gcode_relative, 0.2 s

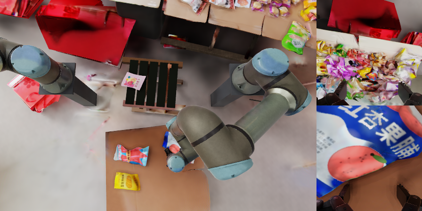R -398 -113 166, 0 0 -100, -86 -52 0, 80. L 374 510 930, 51 -2 -86, 1 100 -2, 87. Camera -304 -23 1426, 18 -1 -98, 0 -100 1

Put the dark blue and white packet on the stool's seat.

T1 G91 G1 X9.0 Y4.5 Z-0.8 A0.0 B0.0 C8.1 S80.2
T2 G91 G1 X0.0 Y0.0 Z0.0 A0.0 B0.0 C0.0 S87.6
